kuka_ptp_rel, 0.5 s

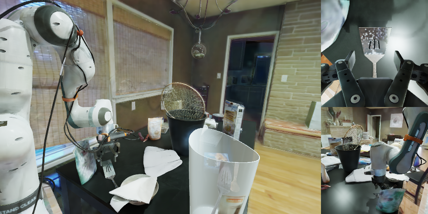R joints -2 8 22 -154 -24 156 -36, 360 133 63, -3 -13 -99, 98 -20 -1, 72. Camera 9 -604 547, 70 68 -21, 70 -71 2

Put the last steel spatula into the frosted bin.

PTP_REL {A1 0.40, A2 0.01, A3 -0.40, A4 0.05, A5 0.21, A6 0.02, A7 -0.17}
GRIP(71.8)
